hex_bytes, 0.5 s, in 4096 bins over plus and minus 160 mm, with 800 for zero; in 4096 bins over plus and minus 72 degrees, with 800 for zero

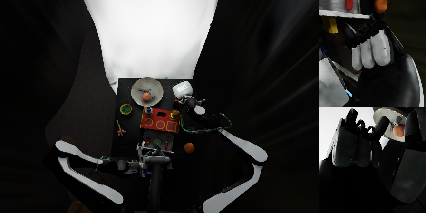R 115 1060 461, -44 90 4, 22 15 -97, 29, tips 40 98 68, 43 47 77, 23 76 1, 39 72 -12, 53 71 -25. L -15 1141 169, 4 97 26, 99 0 -15, 26, tips 34 -99 75, 36 -50 82, 15 -76 10, 30 -76 -4, 44 -76 -15. Camera 1184, 1 93 37, 100 -1 0

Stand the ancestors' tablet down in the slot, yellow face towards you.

9898398667BCAD4AF49677FF80E8038007F4804800800800800800800800800800B536AE5048008EA8006F97F67968157FE86B822800800800800800800800800800
